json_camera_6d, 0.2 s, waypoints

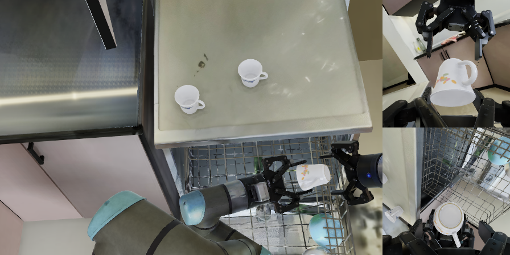R 328 113 1329, -56 13 82, 28 96 4, 87. L 285 123 1381, 94 -23 25, 25 97 -7, 67. Camera 713, -12 -49 -87
{"right": {"position": [0.328, 0.113, 1.329], "rotation": [0.779, -0.250, 0.574, 0.279, 0.960, 0.040], "gripper": 0.087}, "left": {"position": [0.285, 0.123, 1.381], "rotation": [0.223, -0.125, -0.967, 0.249, 0.966, -0.068], "gripper": 0.067}}

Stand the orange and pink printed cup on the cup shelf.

{"right": {"position": [0.313, 0.116, 1.356], "rotation": [0.779, -0.254, 0.574, 0.276, 0.960, 0.051], "gripper": 0.088}, "left": {"position": [0.285, 0.123, 1.381], "rotation": [0.223, -0.125, -0.967, 0.250, 0.966, -0.067], "gripper": 0.027}}
